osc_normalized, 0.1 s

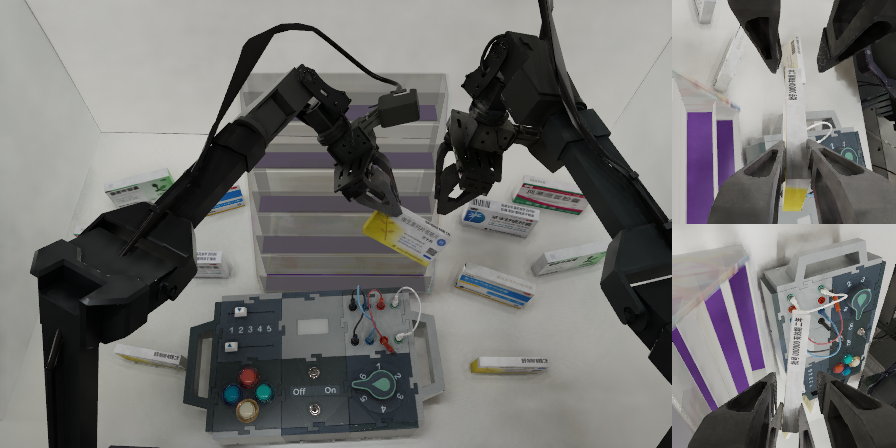R 381 -123 292, -32 25 -91, -94 3 34, 26. L 381 -58 273, -38 -63 -68, -91 11 41, 12. Camera 14 7 862, 49 2 -87, 3 -100 0

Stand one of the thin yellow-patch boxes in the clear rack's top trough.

[0.011, -0.004, -0.005, -0.032, -0.066, 0.092, 0.17, 0.025, 0.050, 0.023, -0.009, -0.015, -0.004, 0.82]
